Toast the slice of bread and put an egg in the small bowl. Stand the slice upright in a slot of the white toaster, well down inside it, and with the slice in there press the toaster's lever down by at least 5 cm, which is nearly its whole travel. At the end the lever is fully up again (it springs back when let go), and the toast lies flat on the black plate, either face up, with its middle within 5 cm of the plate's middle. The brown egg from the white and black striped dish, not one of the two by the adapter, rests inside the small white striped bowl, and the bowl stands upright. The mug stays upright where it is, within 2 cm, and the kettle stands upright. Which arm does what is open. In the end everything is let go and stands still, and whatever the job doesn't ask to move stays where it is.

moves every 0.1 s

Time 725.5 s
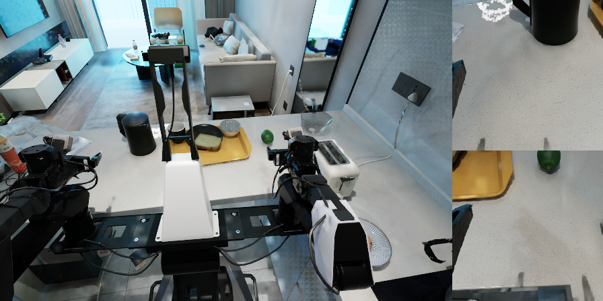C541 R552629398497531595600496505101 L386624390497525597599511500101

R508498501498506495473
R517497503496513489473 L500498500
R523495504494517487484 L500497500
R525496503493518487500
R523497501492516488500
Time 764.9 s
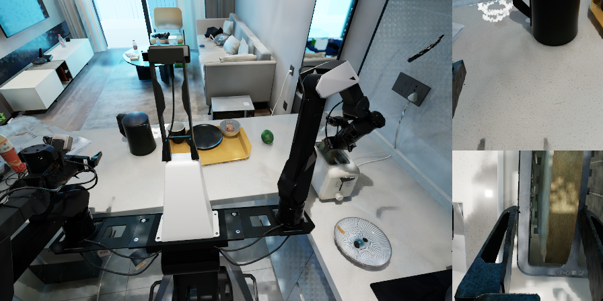C541 R604649414493591542599501515040 L386624390497524597599511500101

hold
R501500500500500500460
R500500500500500500460
R500500500500500500474
R500500500500500500487
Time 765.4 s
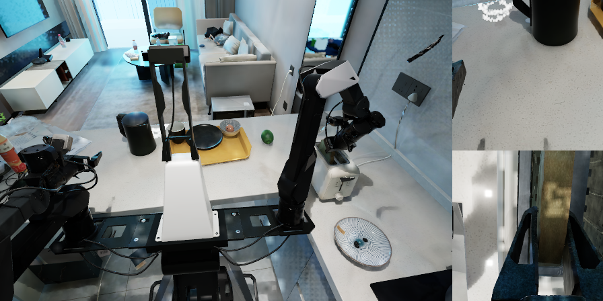C541 R604649414493591542599500515014 L386624390497524597599511500101

R500500500500500500487
R500500500500500500487
R500476500
R500453500
R502437502
R502436502
R498440505501501500490
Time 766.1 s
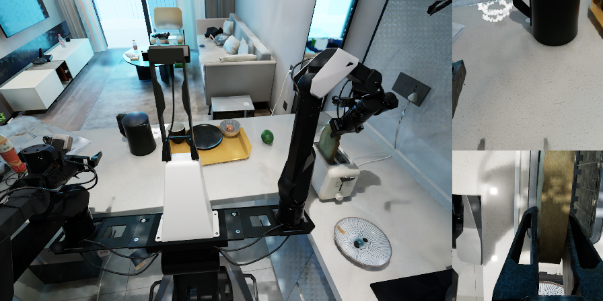C541 R602626414492591540599503515014 L386624390497524597599511500101

R493443507501502502490
R483466513502503505490
R476488517502505508490
R469504519501504510490
R467508520501503510490
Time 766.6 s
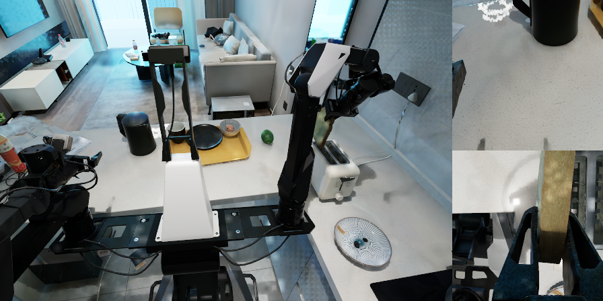C541 R593616420485589543599514505014 L386624390497524597599511500101

R466508519501503509490
R466508519501503509490
R466508519502502509490
R466508519502502510490
R466508518502503510490
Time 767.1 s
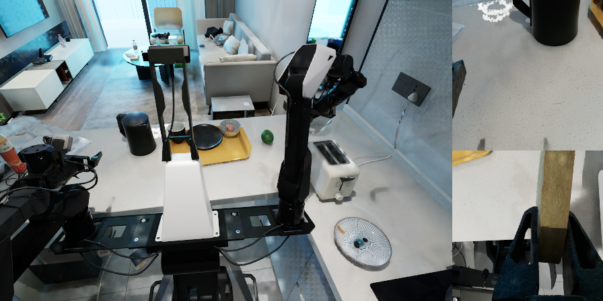C541 R578620430475585547595530496014 L386624390497524597599511500101

R466508518502502509490
R465509518502502509490
R466510518502502510490
R466510516502502509490
R466511516501502509490
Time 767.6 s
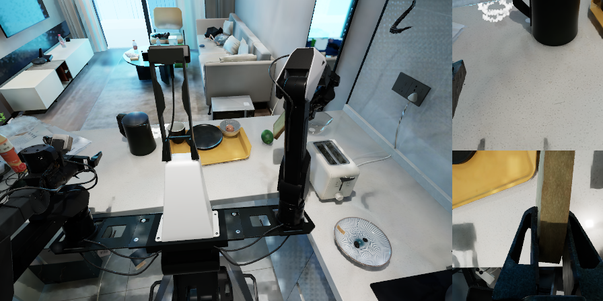C541 R563624440466579551588546488014 L386624390497524597599511500101

R465511515502502509490
R466512515502502509490
R466512514501502509490
R466513514501502509490
R465514514501502508490
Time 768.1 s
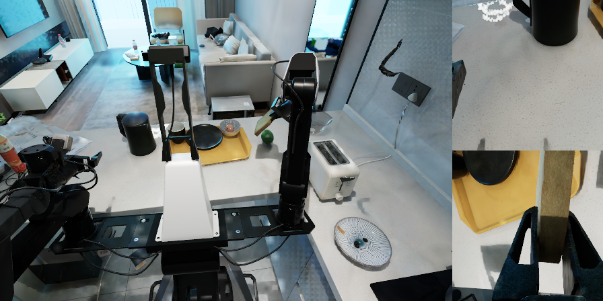C541 R548629448459571557579559483014 L386624390497524597599511500101

R465515513501502508490
R465515512501502509490
R467516512501502509490
R467517512501502509490
R466518512500502508490
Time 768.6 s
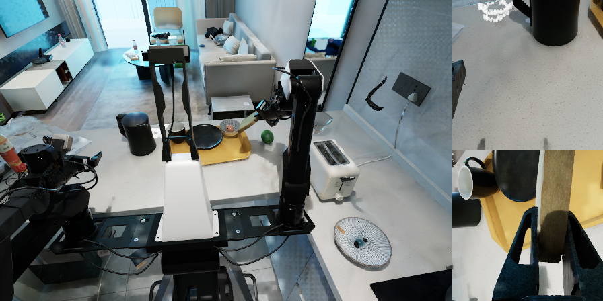C541 R533636456453563562567571479014 L386624390497524597599511500101

R466519511500502508490
R466519511500502508490
R467520510500502508490
R467520510500502508490
R467520510500502508490
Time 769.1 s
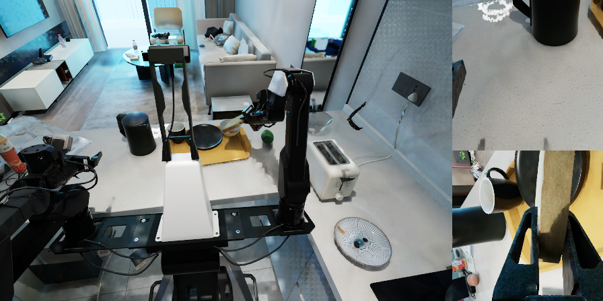C541 R519643462449555567555580476014 L386624390497524597599511500101

R467520510500503508490
R467520510500503508490
R467520509500502507490
R467520510500502507490
R467519511500503508490
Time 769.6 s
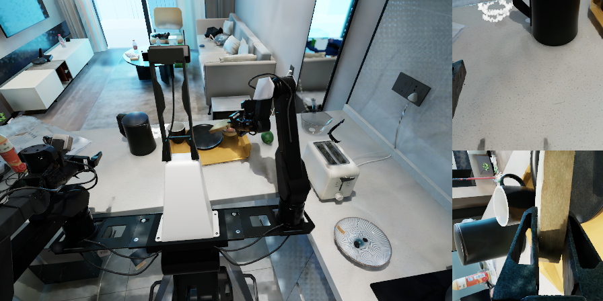C541 R504652468447548570541587472014 L386624390497524597599511500101

R466519512501503508490
R466519511501503508490
R466519511501502508490
R467519511501502507490
R469520512501503507490
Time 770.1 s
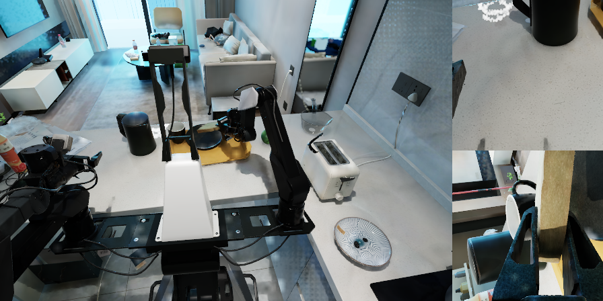C541 R490661475447539575527592471014 L386624390497524597599511500101

R470521512501503507490
R475523512501501505490
R480521511
R486517510500501502490
R491510505
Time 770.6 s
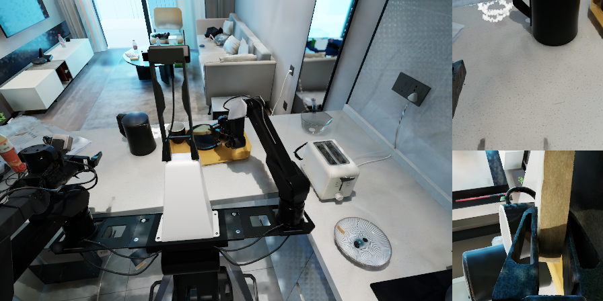C541 R481670480447536577521593471014 L386624390497524597599511500101

R493509504
R494509505
R494509505
R495510503
R496508503
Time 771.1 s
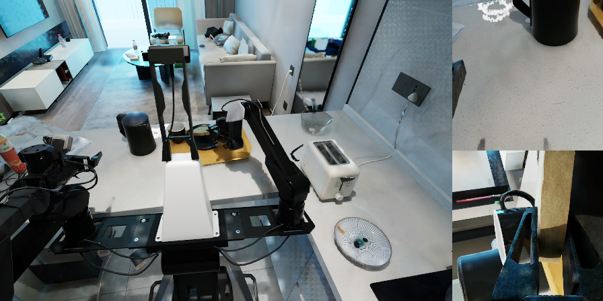C541 R479673482446535577520594472014 L386624390497524597599511500101

R496507503
R496508503
R496508503
R497506501
R499504499
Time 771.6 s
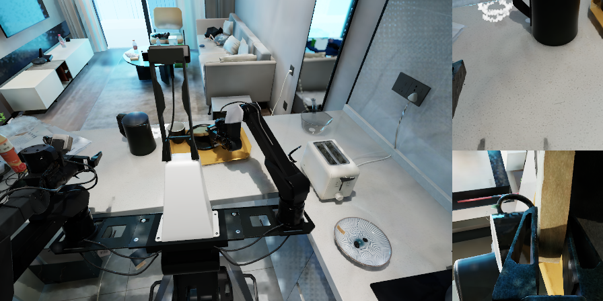C541 R478675484446534577520594472014 L386624390497524597599511500101

R499503499
R499503499
R499503499
R499503498
R499503499
R499503499
R499503498
R500502498
R500502499
hold
R500509499498500498523
R501516498496500497523
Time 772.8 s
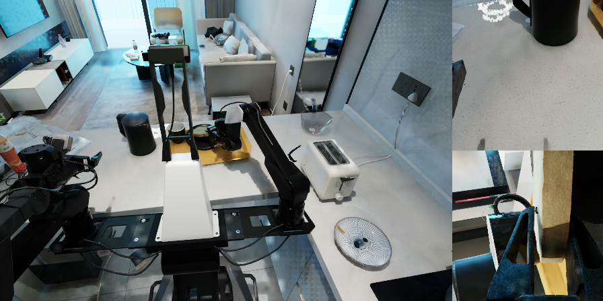C541 R477678483447537576521593470025 L386624390497524597599511500101

R505516492494500495517
R510506490494500495500
R515492484495500496500
R519483480496501496500
R521466479497501497500
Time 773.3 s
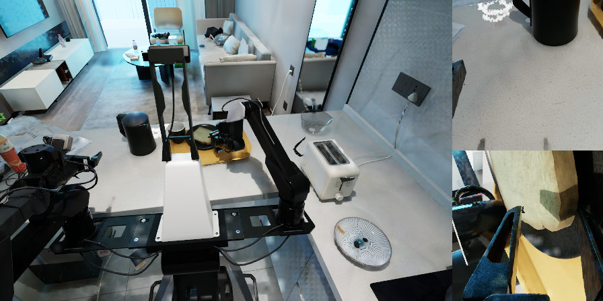C541 R483681474450551570529586458035 L386624390497524597599511500101

R520453479498500498500
R518442482
R516440482501501500500
R510461489
R504479498
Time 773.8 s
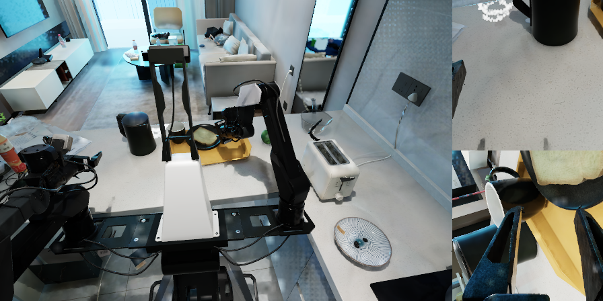C541 R489661466451554569531584456035 L386624390497524597599511500101

R502495501
R501497501
R501496502
R501496502
R501496502
R501497502
R501498501
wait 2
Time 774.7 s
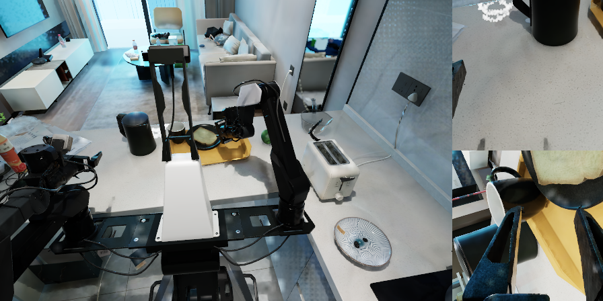C541 R489661466451554569531584456035 L386624390497524597599511500101

hold
hold
hold
hold
hold
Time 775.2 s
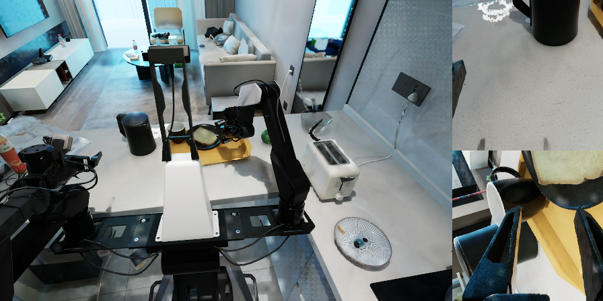C541 R489661466451554569530584456035 L386624390497524597599511500101

hold
hold
hold
hold
hold
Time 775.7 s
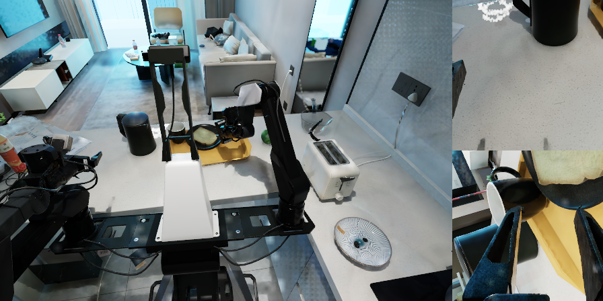C541 R489661466451553569530584456035 L386624390497524597599511500101

done
